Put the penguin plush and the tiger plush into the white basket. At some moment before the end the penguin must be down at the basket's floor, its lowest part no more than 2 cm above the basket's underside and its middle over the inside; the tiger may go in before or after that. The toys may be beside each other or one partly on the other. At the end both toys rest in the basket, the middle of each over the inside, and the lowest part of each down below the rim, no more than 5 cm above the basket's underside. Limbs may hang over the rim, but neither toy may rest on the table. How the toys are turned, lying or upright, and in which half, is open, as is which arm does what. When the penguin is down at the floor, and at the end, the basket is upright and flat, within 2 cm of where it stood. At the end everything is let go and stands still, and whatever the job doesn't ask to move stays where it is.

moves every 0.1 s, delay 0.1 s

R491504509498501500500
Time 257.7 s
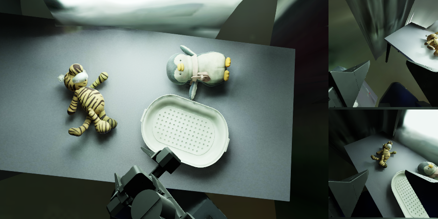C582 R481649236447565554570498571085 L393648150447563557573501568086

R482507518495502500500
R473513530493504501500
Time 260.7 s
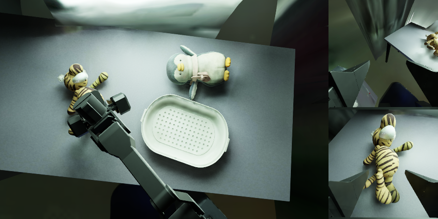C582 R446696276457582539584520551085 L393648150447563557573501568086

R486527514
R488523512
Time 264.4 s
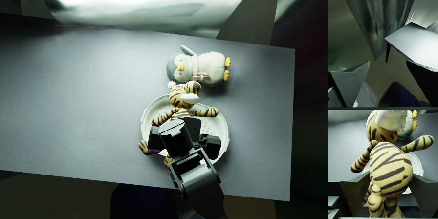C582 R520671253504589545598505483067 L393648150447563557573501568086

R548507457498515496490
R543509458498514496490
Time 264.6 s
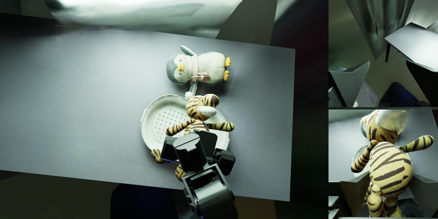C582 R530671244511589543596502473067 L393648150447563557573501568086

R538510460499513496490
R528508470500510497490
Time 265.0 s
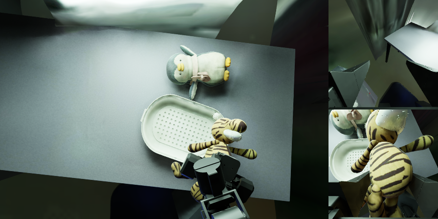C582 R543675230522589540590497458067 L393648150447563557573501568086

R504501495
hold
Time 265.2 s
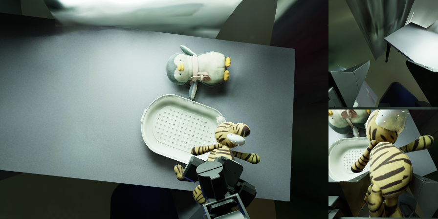C582 R545675227523589539590496456067 L393648150447563557573501568086

hold
hold
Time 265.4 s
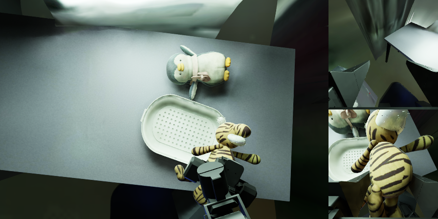C582 R545675227523589539590496456067 L393648150447563557573501568086

hold
R498511511504500501490
R497523522507500500490
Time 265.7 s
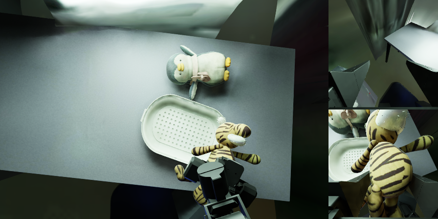C582 R545676228523589539590497456067 L393648150447563557573501568086

R497533526509500500490
R498536525510500500490
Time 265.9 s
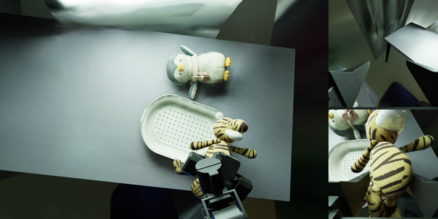C582 R544681233522587544590500456067 L393648150447563557573501568086

R499536516506500500490
R499532510503500500490
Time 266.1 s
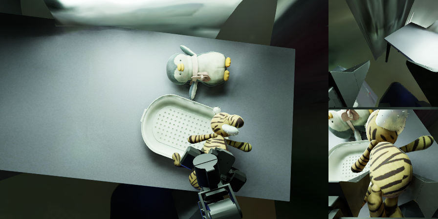C582 R544689237522584550590502456067 L393648150447563557573501568086

R500528503
R500524500
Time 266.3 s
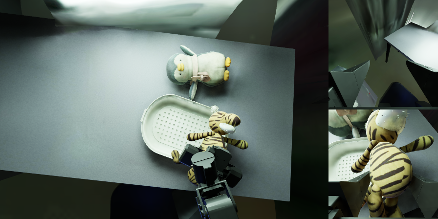C582 R544695238522583551590503456067 L393648150447563557573501568086

R500513500
R500504500
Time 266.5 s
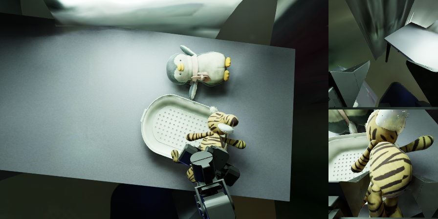C582 R544699238522583551590503456067 L393648150447563557573501568086

hold
hold
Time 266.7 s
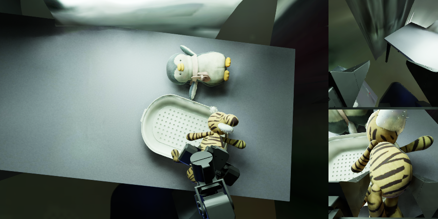C582 R544700238523583551590503456067 L393648150447563557573501568086

hold
R500501500500500500520
R500500500500500500520
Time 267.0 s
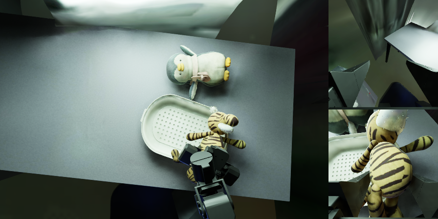C582 R544700238523583551590503456067 L393648150447563557573501568086

R500501500500500500519
hold
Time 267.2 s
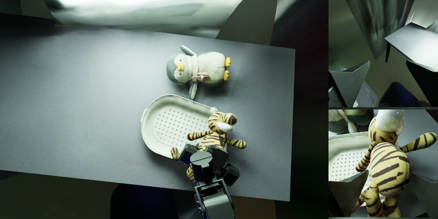C582 R544700238522583551590503456087 L393648150447563557573501568086

hold
hold
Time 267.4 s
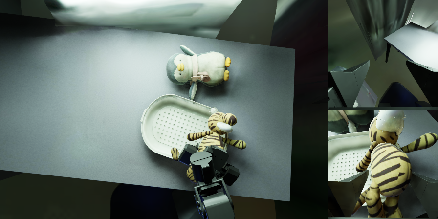C582 R544700238522583551590503456085 L393648150447563557573501568086

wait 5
R496488495500500501500
R492476491500499503500
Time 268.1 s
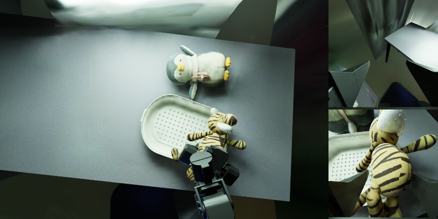C582 R544699238522583551590503456085 L393648150447563557573501568086

R490467486500499504500
R491465482500500504500
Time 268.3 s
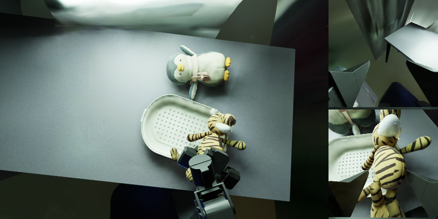C582 R542694236520583551590505457085 L393648150447563557573501568086

R491463488497499503460
R490463497495498503460
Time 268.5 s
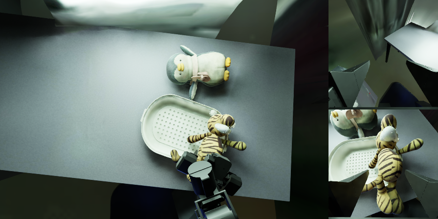C582 R540687233518584551590507457078 L393648150447563557573501568086

R487472523493496501473
R484482544491493499494
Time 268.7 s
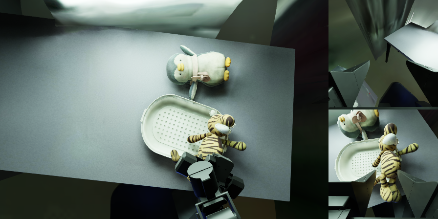C582 R538680234516587547590506458041 L393648150447563557573501568086

R485494557490492499510
R486500559490492500500
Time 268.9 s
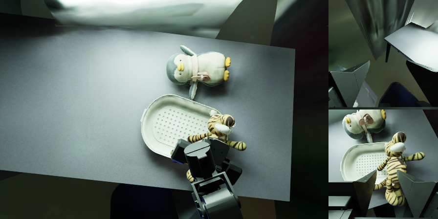C582 R535677244514589542592503462044 L393648150447563557573501568086

R490509559491493501500
R492515559491493501500
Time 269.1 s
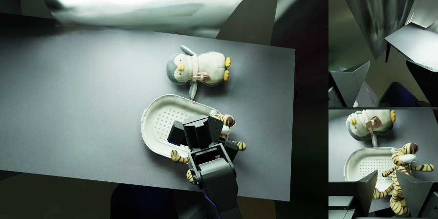C582 R532678256512592537594501467042 L393648150447563557573501568086

R495523556491493501500
R497527554492493502500
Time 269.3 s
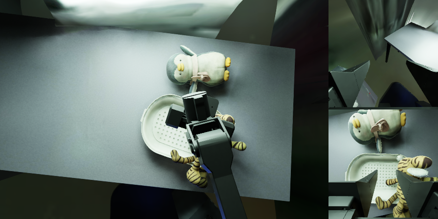C582 R531682268510595531596500471042 L393648150447563557573501568086

R499531546493494502500
R501531541494495502500
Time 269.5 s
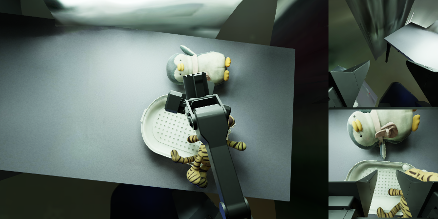C582 R531688278507596526597499476042 L393648150447563557573501568086

R502525529496496501500
R502520519497497501500
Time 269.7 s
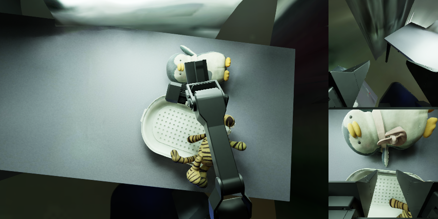C582 R531694285505597522598500479042 L393648150447563557573501568086

R501510510
R500504505
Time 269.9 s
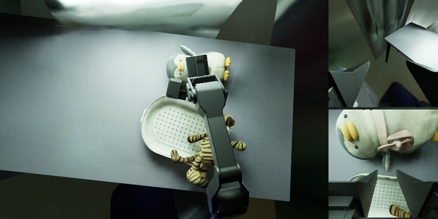C582 R531698288504598521598500480042 L393648150447563557573501568086

hold
hold
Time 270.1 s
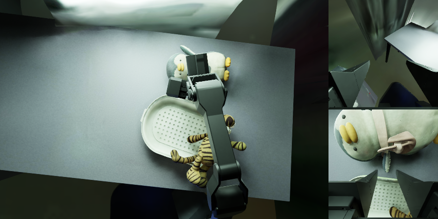C582 R531698289504598521598500480042 L393648150447563557573501568086

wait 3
R500512503500501500500
R499524506499502501500
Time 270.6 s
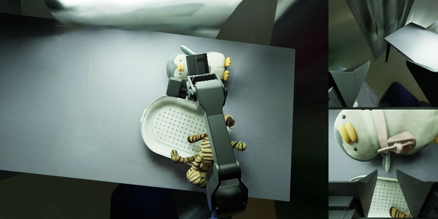C582 R531699289504598521598500480042 L393648150447563557573501568086

R500529507499502500500
R500528507
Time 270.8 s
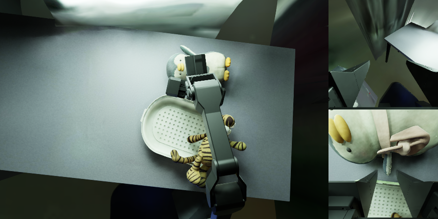C582 R531704290504598520598500479042 L393648150447563557573501568086

R500522506
R501521505
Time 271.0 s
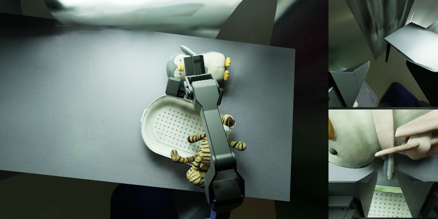C582 R531710291504598520598500479042 L393648150447563557573501568086

R501512503500501500460
R500504501500501500460
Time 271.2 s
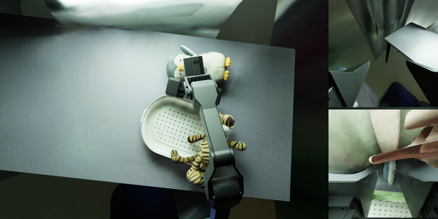C582 R531713292504598520598500478035 L393648150447563557573501568086

R500500500500500500473
R500500500500500500483
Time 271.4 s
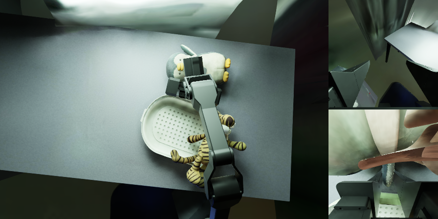C582 R531714292504598519598500478018 L393648150447563557573501568086

R500500500500500500484
R500500500500500500484
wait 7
R505485502
R509470504
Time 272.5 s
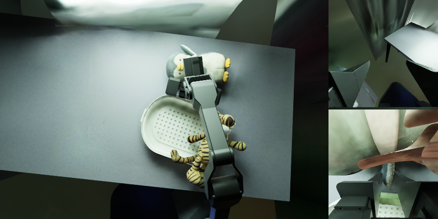C582 R531713293504598519597500478017 L393648150447563557573501568086

R513455502
R514449499
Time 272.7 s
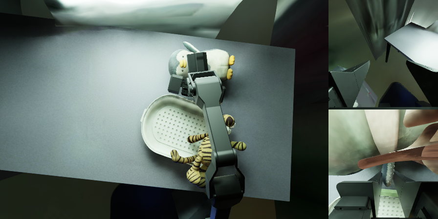C582 R534706293504598519597500477017 L393648150447563557573501568086

R498450488501501502490
R483454478502501504490
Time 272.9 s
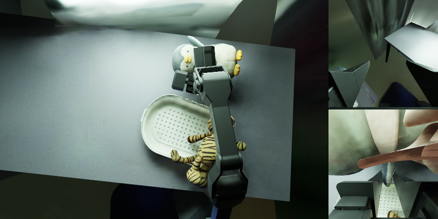C582 R536696293504598520597500477017 L393648150447563557573501568086

R463469466501502506490
R452481460501503508490
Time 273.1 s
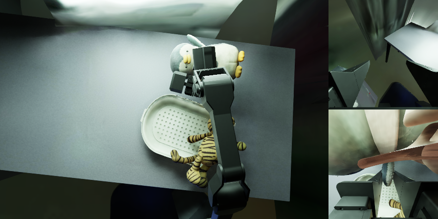C582 R531687288502598521597503476017 L393648150447563557573501568086

R450489453500504508490
R453492450500504508490
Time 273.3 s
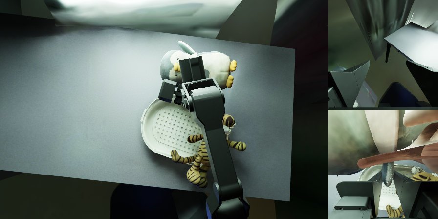C582 R521684280497598522596509474017 L393648150447563557573501568086

R459494446500503509490
R463497443499503509490
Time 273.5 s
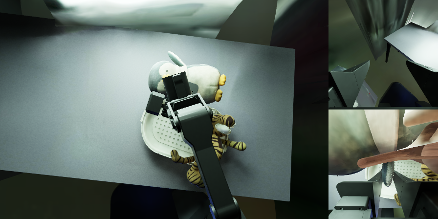C582 R512682269493597522595514471017 L393648150447563557573501568086

R470501443498503509490
R475505444498503508490
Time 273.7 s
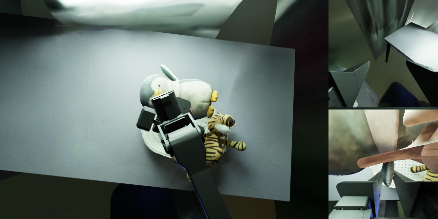C582 R505681257487597522593519469017 L393648150447563557573501568086

R484505457498503506490
R489505468498502504490
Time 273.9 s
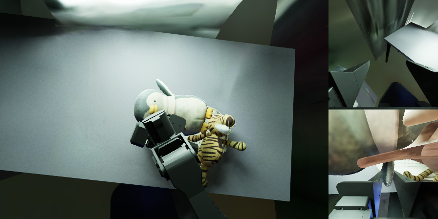C582 R500682247483596521591524467017 L393648150447563557573501568086

R495502484
R499501494
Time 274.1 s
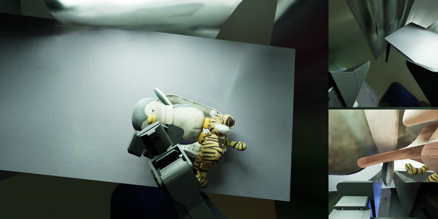C582 R498683242481596520590525465017 L393648150447563557573501568086

hold
hold
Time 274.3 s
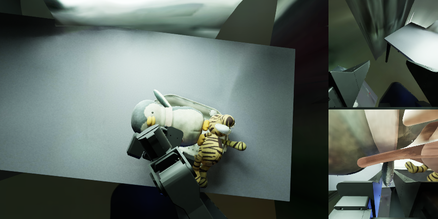C582 R498683241481596520590525465017 L393648150447563557573501568086

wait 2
R497511505
R495522510
R494529511
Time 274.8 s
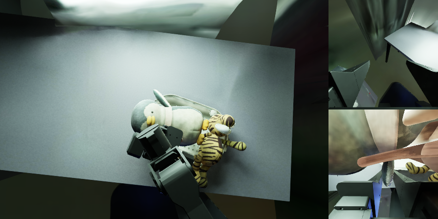C582 R497685242481596520590526465017 L393648150447563557573501568086

R495529509
R497527506
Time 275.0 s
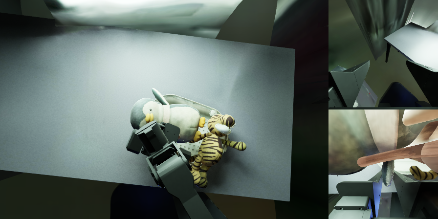C582 R496691244481596520590525465017 L393648150447563557573501568086

R498527503
R499523502
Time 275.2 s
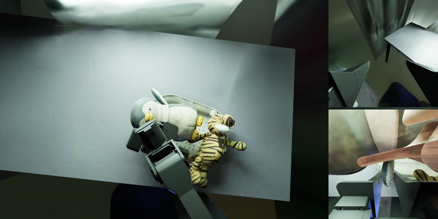C582 R496697245481596520590525465017 L393648150447563557573501568086

R500519500
R500510499
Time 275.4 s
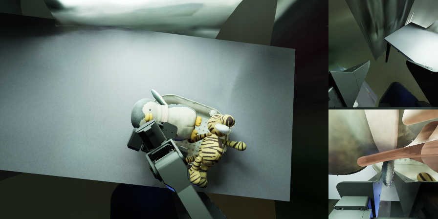C582 R496701245481596520590525465017 L393648150447563557573501568086

R500504500
hold
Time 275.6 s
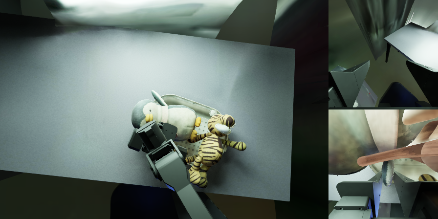C582 R496703245481596520590525465017 L393648150447563557573501568086

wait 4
R500500500500499500527
R500500500500499500527
